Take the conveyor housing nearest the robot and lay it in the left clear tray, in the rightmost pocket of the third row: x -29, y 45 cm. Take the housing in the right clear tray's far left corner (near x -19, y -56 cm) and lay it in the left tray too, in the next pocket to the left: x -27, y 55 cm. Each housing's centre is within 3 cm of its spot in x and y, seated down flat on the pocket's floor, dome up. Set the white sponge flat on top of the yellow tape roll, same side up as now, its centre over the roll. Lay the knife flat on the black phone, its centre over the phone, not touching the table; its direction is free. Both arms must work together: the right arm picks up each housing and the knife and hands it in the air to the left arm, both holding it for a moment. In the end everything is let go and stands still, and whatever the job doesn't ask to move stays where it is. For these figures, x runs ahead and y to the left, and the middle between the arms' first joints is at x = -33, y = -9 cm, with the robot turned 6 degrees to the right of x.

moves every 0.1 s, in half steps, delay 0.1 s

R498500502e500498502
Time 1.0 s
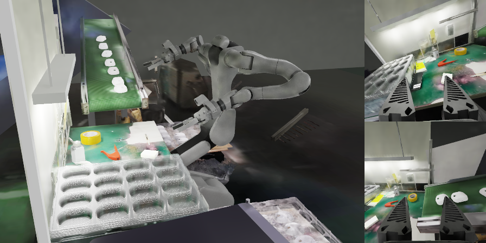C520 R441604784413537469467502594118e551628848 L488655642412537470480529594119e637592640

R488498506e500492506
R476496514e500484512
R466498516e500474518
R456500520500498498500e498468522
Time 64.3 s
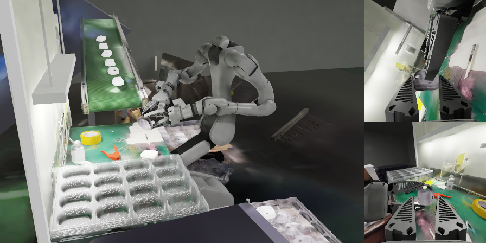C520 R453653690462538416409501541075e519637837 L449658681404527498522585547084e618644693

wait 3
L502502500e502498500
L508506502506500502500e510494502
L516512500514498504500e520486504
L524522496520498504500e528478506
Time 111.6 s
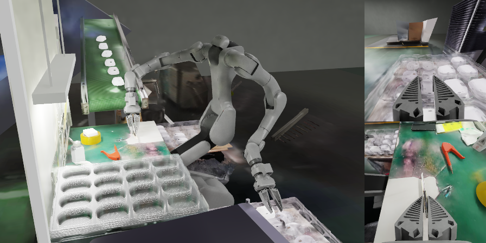C520 R426692725509590456402501482013e474611825 L608735584520550416403500477043e633631692

R496476498
R496478498
R496482498
R496488498
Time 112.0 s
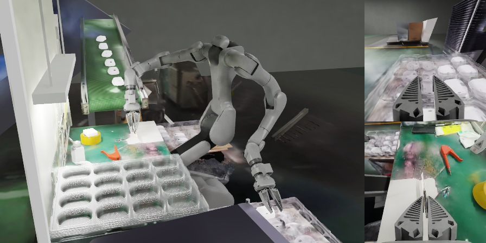C520 R426690725509590456402501482013e474610825 L608735584520550416403500477043e633631692

R498490498
R498490498
R498490498
R498490498
R498490498
R498494500
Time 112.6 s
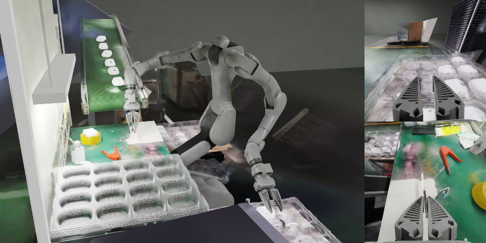C520 R426689725509589456402501482013e474609825 L608735584520550416403500477043e633631692

R498494500
R498494498
R498494498
R498494498
R498496498
R498496498
R498496498
R498496498
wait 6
R500494492498494504500e500498500
R500480472496480516500e494490498
R506464444496458530500e488480496
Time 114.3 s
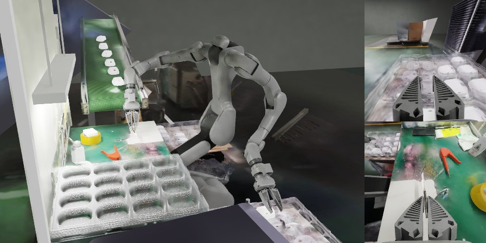C520 R426687723507589455403496476013e473608825 L608735584520550416403500477043e633631692

R519452424494442540500e482470492
R537438414492430544500e480464492
R551438420494428546500e482462494
R560448434496432540500e484464494
